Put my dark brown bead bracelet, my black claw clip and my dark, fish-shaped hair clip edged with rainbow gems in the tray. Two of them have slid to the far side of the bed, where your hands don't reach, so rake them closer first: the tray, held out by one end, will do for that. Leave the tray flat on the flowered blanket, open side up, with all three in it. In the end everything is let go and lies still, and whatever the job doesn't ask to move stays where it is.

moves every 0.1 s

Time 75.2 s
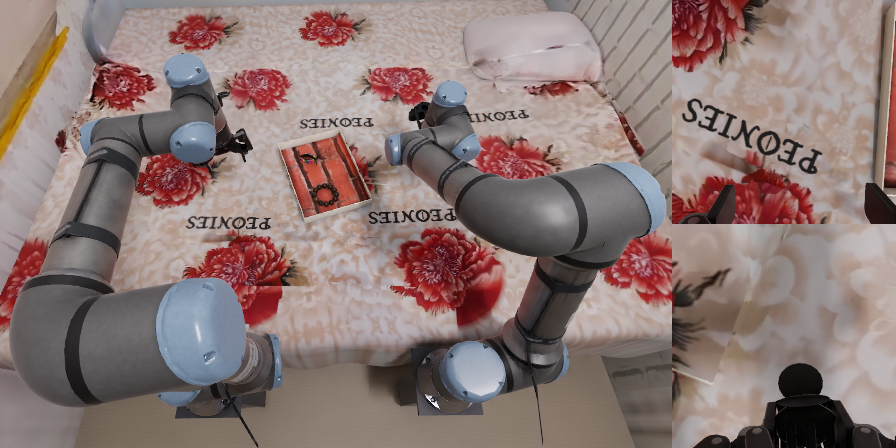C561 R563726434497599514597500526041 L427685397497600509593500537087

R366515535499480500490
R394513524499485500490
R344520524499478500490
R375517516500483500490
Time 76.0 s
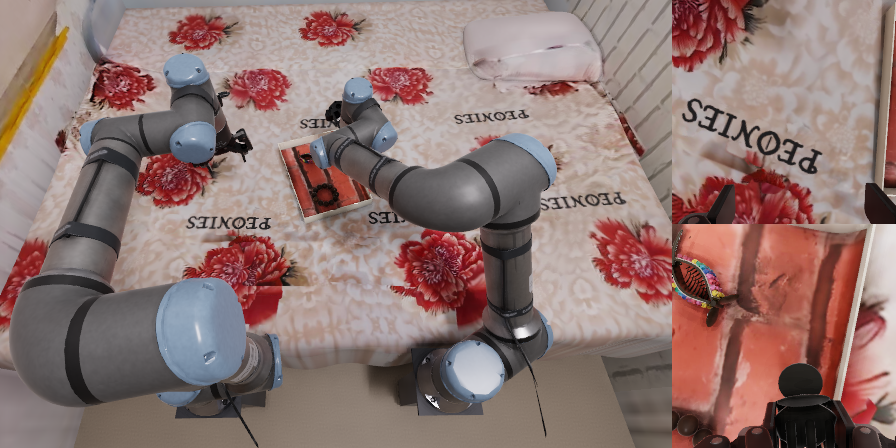C561 R507732443493599512586500551041 L427685397497600509593500537087

R457508497499494500490
R476506497499497500490
R488504498
R494503498
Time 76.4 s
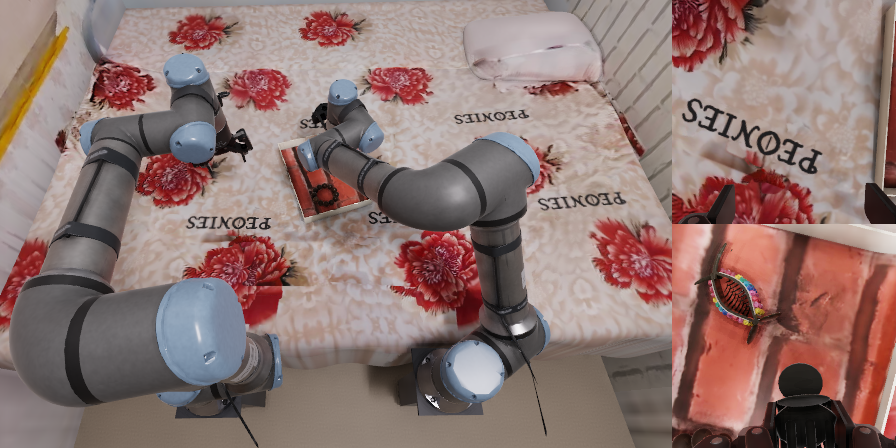C561 R497734443492599512583500555041 L427685397497600509593500537087

R497503498
R498503499
R500502499
hold
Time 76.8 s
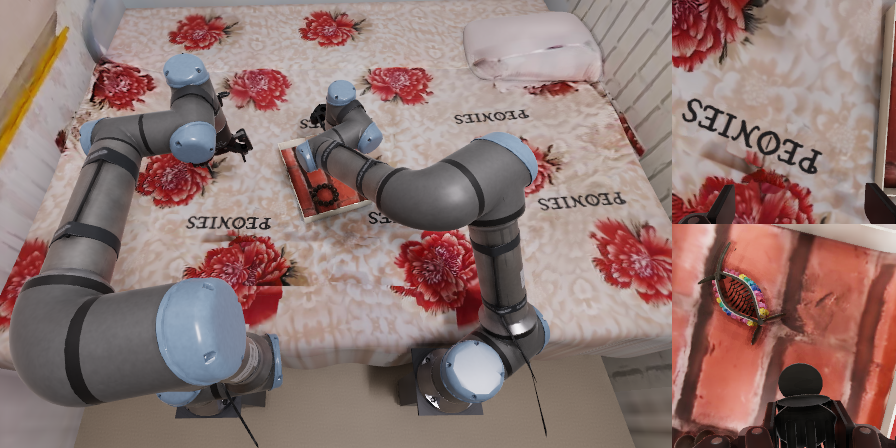C561 R496734442492599511583500555041 L427685397497600509593500537087

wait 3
R501504500
R501507500
R501510500
R500512500
